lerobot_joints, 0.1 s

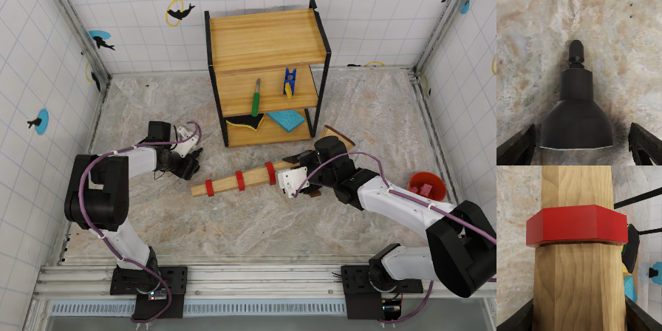R joints 33 74 35 0 -16 -75, 276 -73 121, 48 63 -61, 69 17 71, 54. L joints -6 99 47 -11 14 27, 360 232 17, 41 -28 -87, -57 -82 0, 69. Camera -179 5 951, 49 3 -87, 0 -100 -4
{"right_j1.pos": 33.4, "right_j2.pos": 73.7, "right_j3.pos": 34.7, "right_j4.pos": -0.1, "right_j5.pos": -15.8, "right_j6.pos": -75.3, "right_grip.pos": 56, "left_j1.pos": -6.0, "left_j2.pos": 99.2, "left_j3.pos": 46.7, "left_j4.pos": -11.0, "left_j5.pos": 14.3, "left_j6.pos": 26.7, "left_grip.pos": 72}

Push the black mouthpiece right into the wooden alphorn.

{"right_j1.pos": 33.4, "right_j2.pos": 73.7, "right_j3.pos": 34.7, "right_j4.pos": -0.1, "right_j5.pos": -15.8, "right_j6.pos": -75.3, "right_grip.pos": 43, "left_j1.pos": -6.5, "left_j2.pos": 100.3, "left_j3.pos": 49.0, "left_j4.pos": -11.5, "left_j5.pos": 14.1, "left_j6.pos": 26.2, "left_grip.pos": 53}
